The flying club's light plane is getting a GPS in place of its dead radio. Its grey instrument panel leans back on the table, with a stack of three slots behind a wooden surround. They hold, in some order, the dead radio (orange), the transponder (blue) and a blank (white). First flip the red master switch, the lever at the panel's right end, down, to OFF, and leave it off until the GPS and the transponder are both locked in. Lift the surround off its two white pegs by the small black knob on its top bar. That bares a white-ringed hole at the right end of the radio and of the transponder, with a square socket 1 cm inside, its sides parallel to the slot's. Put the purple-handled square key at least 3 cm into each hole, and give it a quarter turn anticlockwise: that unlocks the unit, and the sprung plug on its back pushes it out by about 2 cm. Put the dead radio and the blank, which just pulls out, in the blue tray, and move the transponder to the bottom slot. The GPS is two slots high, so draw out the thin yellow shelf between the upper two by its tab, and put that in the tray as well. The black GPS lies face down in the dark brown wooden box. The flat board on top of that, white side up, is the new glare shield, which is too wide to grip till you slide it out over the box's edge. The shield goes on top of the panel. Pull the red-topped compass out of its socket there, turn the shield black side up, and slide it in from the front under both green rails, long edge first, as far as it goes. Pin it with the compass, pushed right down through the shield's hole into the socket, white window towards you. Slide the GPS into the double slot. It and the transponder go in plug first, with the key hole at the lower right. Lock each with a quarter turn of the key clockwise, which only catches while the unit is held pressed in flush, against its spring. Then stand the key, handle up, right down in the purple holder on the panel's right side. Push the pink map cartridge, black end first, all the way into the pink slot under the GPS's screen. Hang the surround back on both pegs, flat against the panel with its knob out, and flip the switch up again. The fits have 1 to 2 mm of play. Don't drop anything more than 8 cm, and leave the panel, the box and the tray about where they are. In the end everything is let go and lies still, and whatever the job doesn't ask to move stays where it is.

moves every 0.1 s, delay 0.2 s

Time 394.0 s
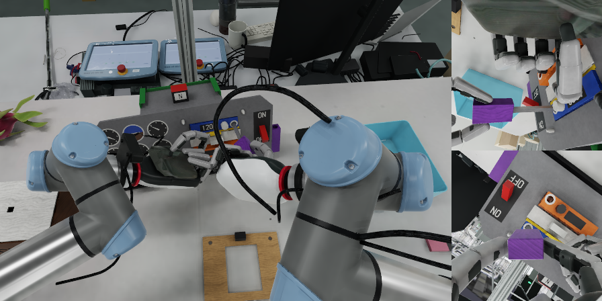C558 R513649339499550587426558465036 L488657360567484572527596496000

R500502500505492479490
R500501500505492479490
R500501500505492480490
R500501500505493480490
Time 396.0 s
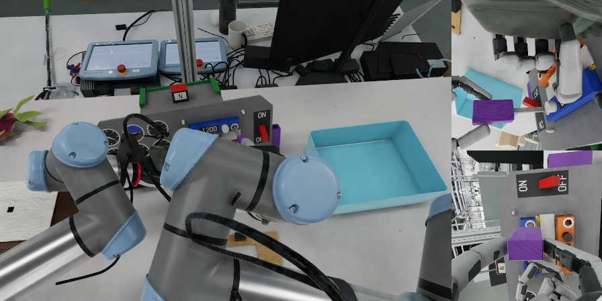C558 R513649339493530595499595470036 L488657360567484572527596496000

R502501500500481506490
R501501500500481506490
R501501501500481505490
R502501501501481506490
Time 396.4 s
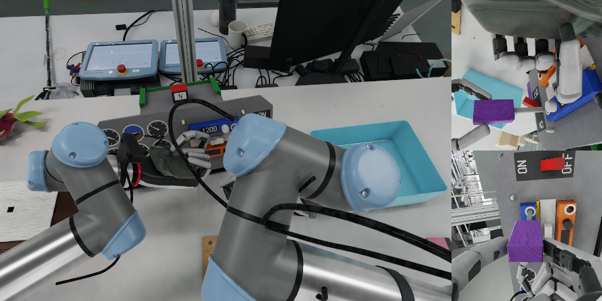C558 R513649339471528591499595470036 L488657360567484572527596496000

R501501501501481506490
R503499495501488504490
R504496490500495501490
R505495485
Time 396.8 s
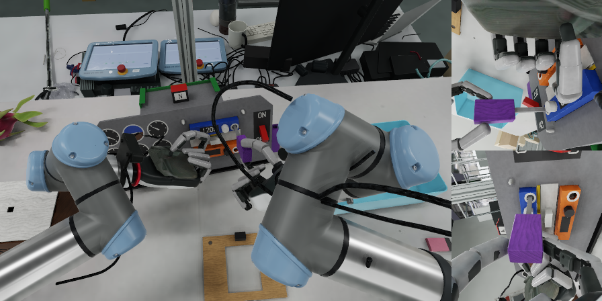C558 R513649339446525581499595470036 L488657360567484572527596496000

R504496486
R504497485
R504497485
R504497484
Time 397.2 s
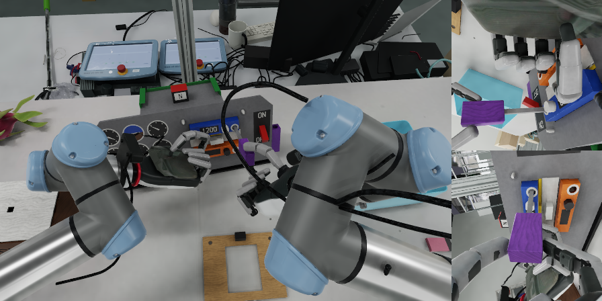C558 R514647335444524579499595470036 L488657360567484572527596496000

R504497485
R503499490
R503500491
R504500491
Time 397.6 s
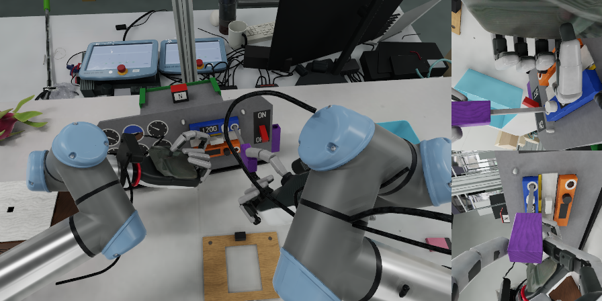C558 R515645330444524579499595470036 L488657360567484572527596496000

R504499489
R504499491
R503500492
R503500492
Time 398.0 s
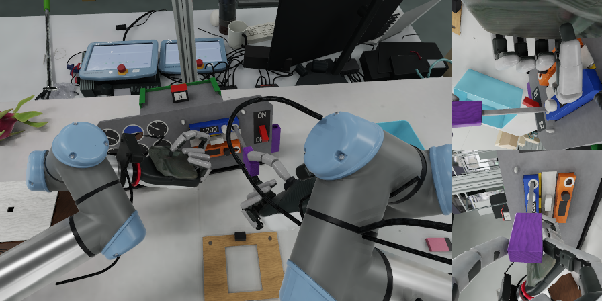C558 R516644327444524579499595470036 L488657360567484572527596496000

R502500492
R502500494
R502500496 L499499499
R502500497 L498499498
